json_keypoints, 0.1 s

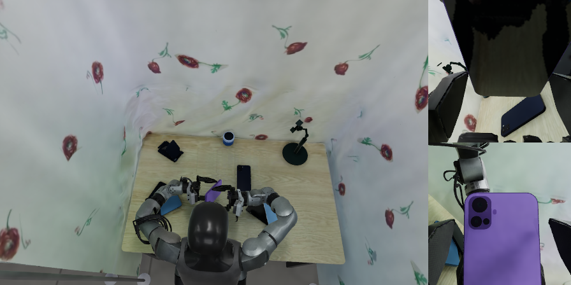R 206 8 217, -17 97 15, 67 1 75, 81. L 260 10 168, 2 -100 2, -65 -3 -76, 70. Camera -86 -6 1206, 48 3 -87, 9 -100 1
{"right": {"points": [226.7, -108.5, 199.1, 172.1, 8.1, 178.7, 239.7, 8.8, 254.3]}, "left": {"points": [256.9, 129.5, 166.3, 230.1, 8.3, 134.3, 289.0, 10.9, 202.7]}}

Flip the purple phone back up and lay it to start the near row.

{"right": {"points": [228.3, -104.0, 197.8, 173.6, 12.4, 176.6, 241.4, 13.6, 252.5]}, "left": {"points": [256.9, 129.5, 166.4, 243.3, 8.9, 149.8, 275.7, 10.3, 187.3]}}
